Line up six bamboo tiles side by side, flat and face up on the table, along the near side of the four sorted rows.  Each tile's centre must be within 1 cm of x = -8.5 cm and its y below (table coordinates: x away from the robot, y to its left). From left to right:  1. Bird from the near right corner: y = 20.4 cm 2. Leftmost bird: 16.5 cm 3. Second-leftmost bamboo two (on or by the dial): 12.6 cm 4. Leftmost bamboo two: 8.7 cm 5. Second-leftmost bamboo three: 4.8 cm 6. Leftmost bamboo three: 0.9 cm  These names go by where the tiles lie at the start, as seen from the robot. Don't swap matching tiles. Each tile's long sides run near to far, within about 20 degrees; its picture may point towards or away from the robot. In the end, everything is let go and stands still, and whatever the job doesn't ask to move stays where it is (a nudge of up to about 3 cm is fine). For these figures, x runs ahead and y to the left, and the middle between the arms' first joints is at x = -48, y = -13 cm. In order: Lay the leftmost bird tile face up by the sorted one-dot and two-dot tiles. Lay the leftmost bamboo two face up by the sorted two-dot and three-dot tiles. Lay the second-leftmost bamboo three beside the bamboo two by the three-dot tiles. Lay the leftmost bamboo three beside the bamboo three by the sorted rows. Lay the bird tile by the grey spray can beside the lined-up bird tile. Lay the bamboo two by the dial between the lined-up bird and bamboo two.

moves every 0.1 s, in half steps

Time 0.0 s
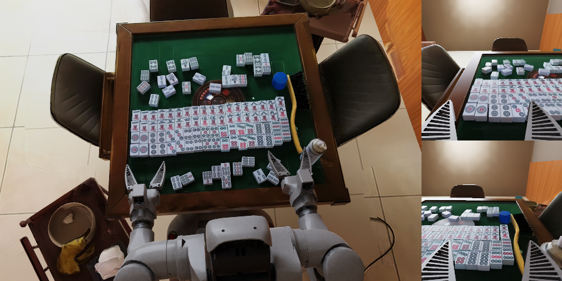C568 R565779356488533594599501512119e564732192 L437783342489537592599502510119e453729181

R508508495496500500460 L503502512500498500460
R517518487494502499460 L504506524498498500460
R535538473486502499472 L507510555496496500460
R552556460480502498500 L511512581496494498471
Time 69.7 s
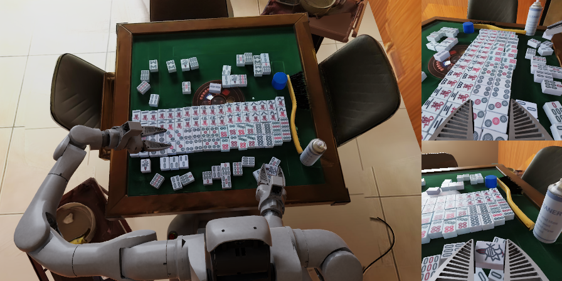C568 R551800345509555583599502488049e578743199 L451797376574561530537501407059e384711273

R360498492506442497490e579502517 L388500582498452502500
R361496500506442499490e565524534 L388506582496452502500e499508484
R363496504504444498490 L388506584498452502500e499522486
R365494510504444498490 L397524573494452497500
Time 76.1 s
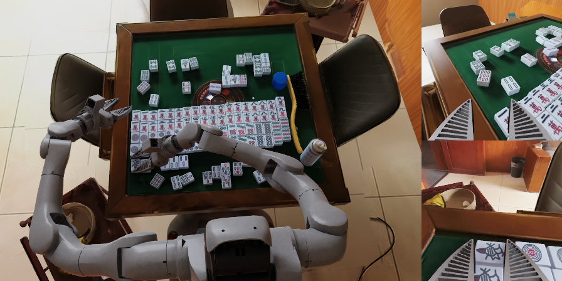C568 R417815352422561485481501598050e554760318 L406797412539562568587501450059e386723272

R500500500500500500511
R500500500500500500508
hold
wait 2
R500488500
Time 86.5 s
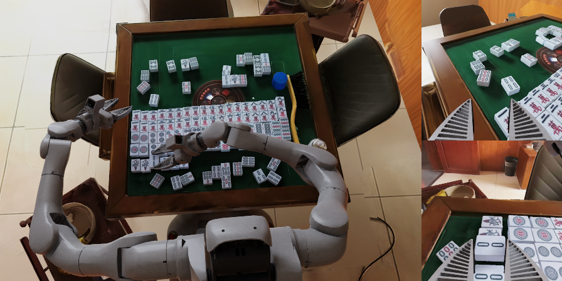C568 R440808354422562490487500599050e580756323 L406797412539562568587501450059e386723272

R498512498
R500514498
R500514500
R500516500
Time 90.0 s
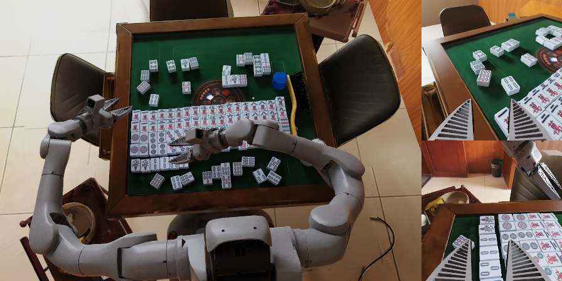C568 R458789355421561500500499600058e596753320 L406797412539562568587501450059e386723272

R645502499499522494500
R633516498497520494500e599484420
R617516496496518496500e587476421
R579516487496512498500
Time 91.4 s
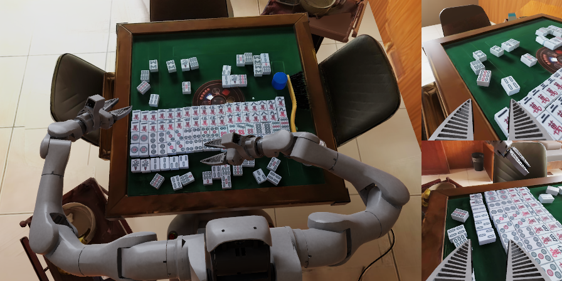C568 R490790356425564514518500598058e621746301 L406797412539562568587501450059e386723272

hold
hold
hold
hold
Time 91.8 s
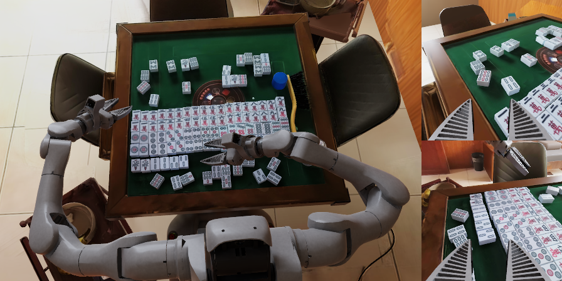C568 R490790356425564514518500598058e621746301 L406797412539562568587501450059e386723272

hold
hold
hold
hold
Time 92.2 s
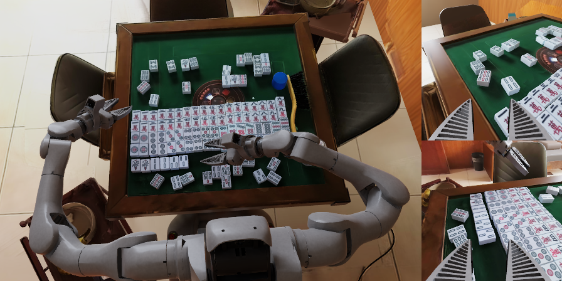C568 R490790356425564514518500598058e621746301 L406797412539562568587501450059e386723272

hold
hold
hold
hold
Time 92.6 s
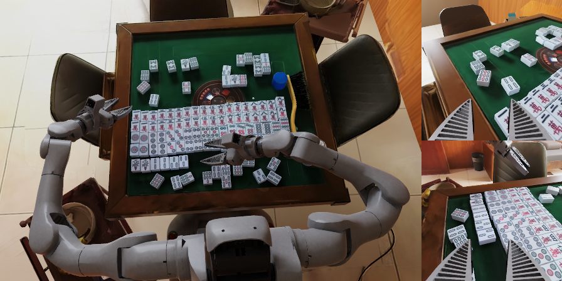C568 R490790356425564514518500598058e621746301 L406797412539562568587501450059e386723272

done
